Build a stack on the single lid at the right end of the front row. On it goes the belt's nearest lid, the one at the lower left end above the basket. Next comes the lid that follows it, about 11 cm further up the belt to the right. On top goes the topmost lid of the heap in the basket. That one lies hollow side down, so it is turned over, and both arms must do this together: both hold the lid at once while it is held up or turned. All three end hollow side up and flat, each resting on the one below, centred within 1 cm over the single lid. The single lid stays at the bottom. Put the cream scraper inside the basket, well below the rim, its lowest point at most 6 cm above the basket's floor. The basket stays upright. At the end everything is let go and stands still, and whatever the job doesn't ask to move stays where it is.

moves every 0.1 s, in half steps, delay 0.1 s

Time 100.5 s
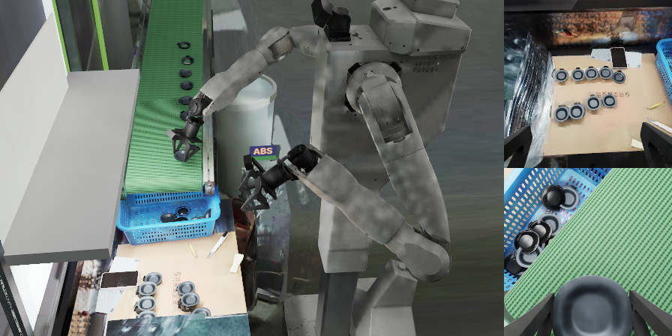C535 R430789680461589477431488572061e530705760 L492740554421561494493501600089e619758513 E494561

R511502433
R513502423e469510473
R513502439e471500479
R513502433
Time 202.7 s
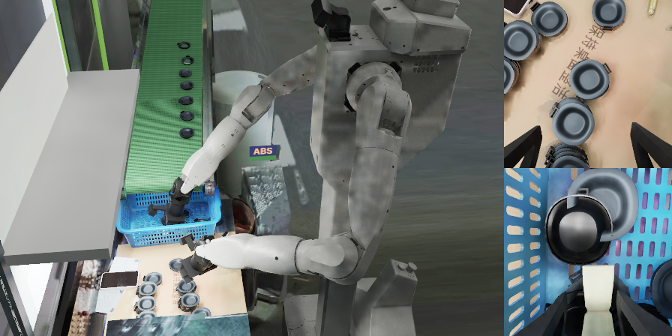C535 R419850646469595498480496598041e508740704 L450823562469587539581502559073e560743494 E494561

R506458500
R504414500
R500384494
R485376513e503466562
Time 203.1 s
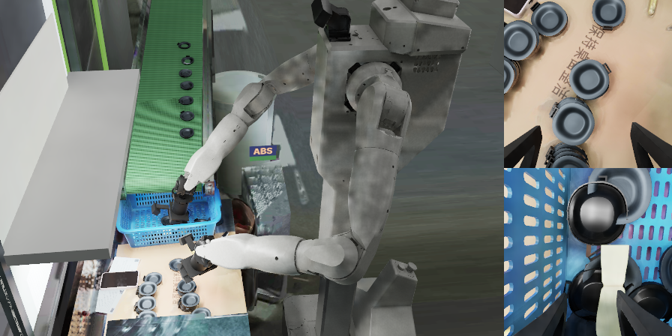C535 R424840642471596498479496598041e508738710 L450823562469587539581502559073e560743494 E494561

R482378507500496500500e496464548
R499394488500488496500
R511436468504478490509
R510464450505470486509
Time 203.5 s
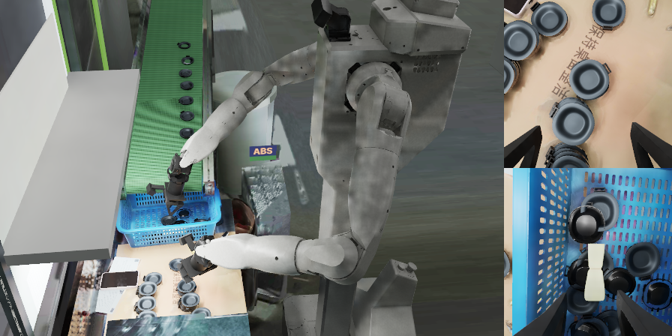C535 R422821643474597498473495596045e506731716 L450823562469587539581502559073e560743494 E494561

R511484439505468484511e450456460
R509486434505468486507e446452452
R501478436505466486510
R493472436505468488507
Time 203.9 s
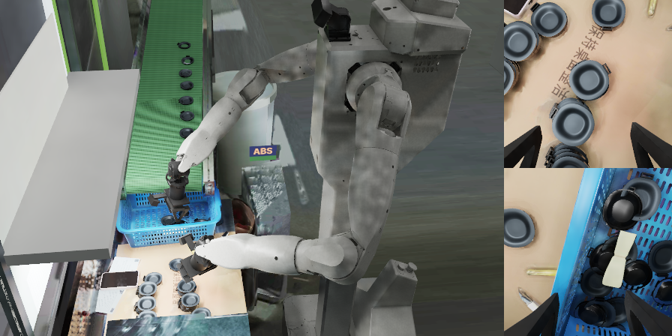C535 R428822632488599498450496587057e499725709 L450823563469587539581502559073e559743494 E494561

R501482436505468488510
R507488434505466484507e428404419
R503498430504472490507e450444420
R497502430500482498500e475480427
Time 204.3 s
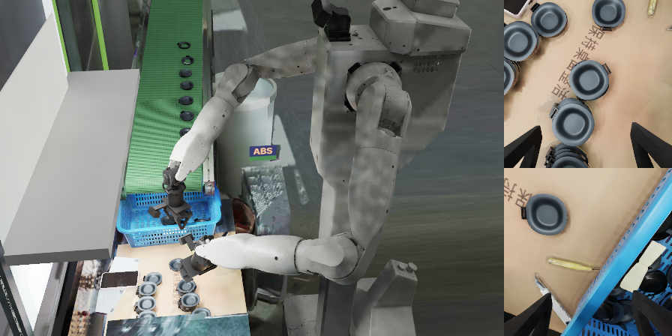C535 R431824623497600499435499576068e490716698 L450823563469587539581502559073e560743494 E494561

R498500452500492502500
R505502482
R506504506
R500502510
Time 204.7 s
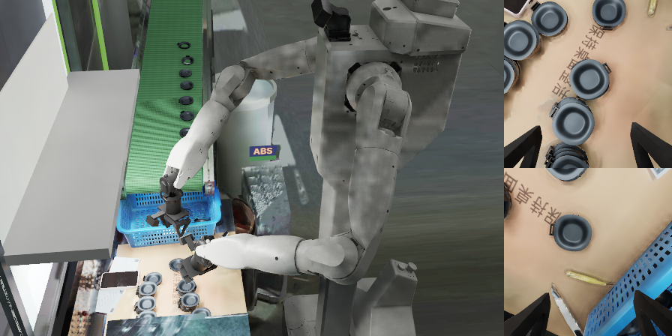C535 R430823614496600498432499573069e487714691 L450823562469587539581502559073e560743494 E494561

R498498508
R498498504
R498498504
R500498504
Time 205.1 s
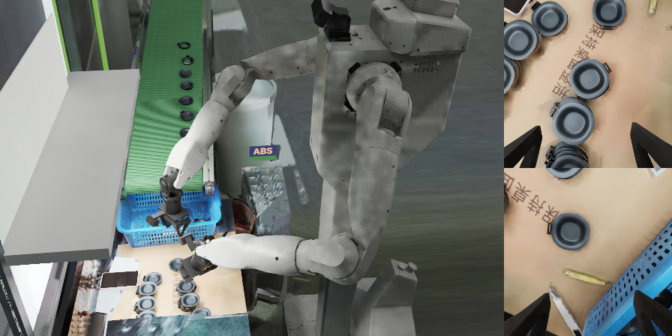C535 R430823614496600498432499573069e487714691 L450823562469587539581502559073e560743494 E494561

hold
hold
hold
hold
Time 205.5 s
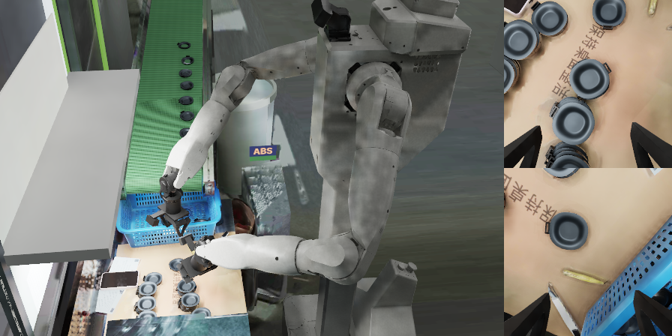C535 R430823615496600498432499573069e488715692 L450823562469587539581502559073e560743494 E494561

hold
R502504488488498510500
R503512476477496521500
R507530478475496523500e540552546
R511544486477496521500e550570540
R514552497485498513500e547568524
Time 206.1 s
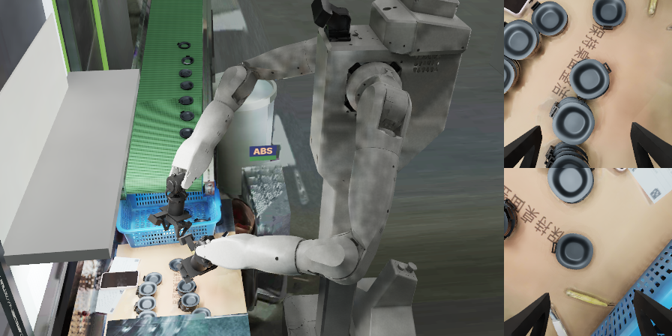C535 R427825609479596482430498571069e491720697 L450823562469587539581502559073e560743494 E494561

R523554517
R515532515
R496504510e520524505
R480486511e520522511
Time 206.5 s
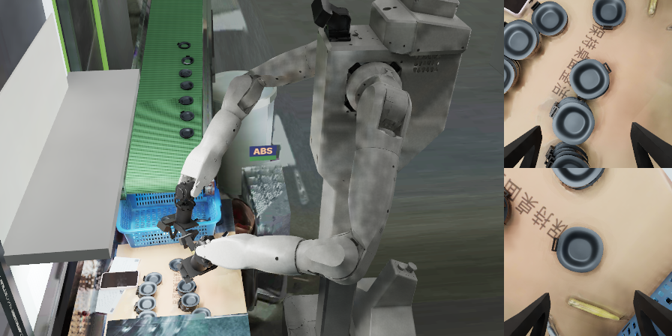C535 R431833612480596481429499570069e497728700 L450823562469587539581502559073e560743494 E494561

R493498518
R507512528
R507510522
R499500516
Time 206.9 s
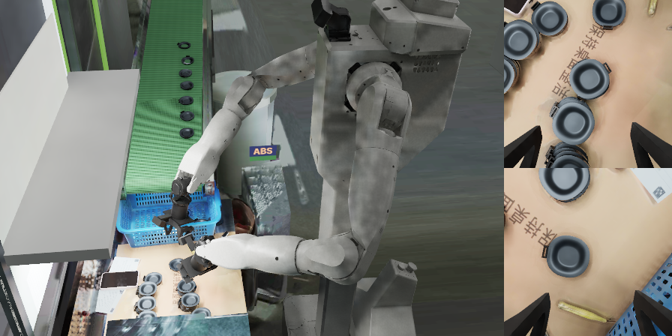C535 R429833615479596480430500571069e499730701 L450823562469587539581502559073e560743494 E494561

R496496510e512510506
R496496512e514512507
R499500514
R504504512
